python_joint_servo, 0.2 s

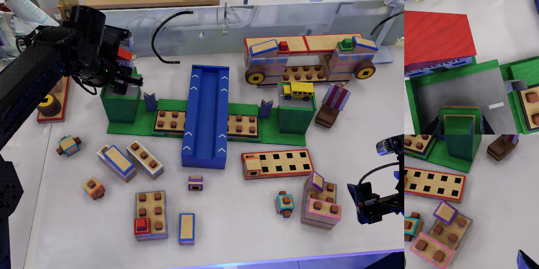R joints -16 48 45 -44 -21 -22, 258 -313 177, 68 17 -71, 25 -97 0, 85. L joints -13 126 117 -48 3 7, 542 176 117, 47 -17 -87, -33 -94 0, 31. Camera -2 0 710, 56 -2 -83, -2 -100 1
right.servo_j([-0.287, 0.838, 0.778, -0.764, -0.372, -0.390])
right.gripper.move(0.085)
left.servo_j([-0.221, 2.206, 2.045, -0.844, 0.054, 0.120])
left.gripper.move(0.031)

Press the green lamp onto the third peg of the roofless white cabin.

right.gripper.move(0.087)
left.servo_j([-0.222, 2.205, 2.072, -0.873, 0.053, 0.119])
left.gripper.move(0.000)
